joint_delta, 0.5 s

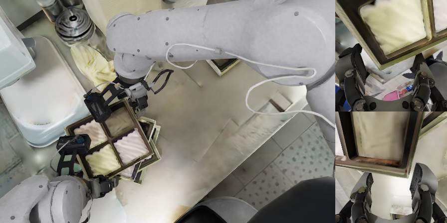R joints -148 85 117 -69 24 -45 34, 472 -86 136, -12 22 -97, 98 -11 -14, 66. L joints -39 -61 51 -112 -43 16 -30, 364 103 143, 9 -23 -97, -56 -82 14, 79. Camera 225 -2 881, 22 -18 -96, -64 -77 0

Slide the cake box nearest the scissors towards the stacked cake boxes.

R541340474412548654504507 L465494494496524451452501
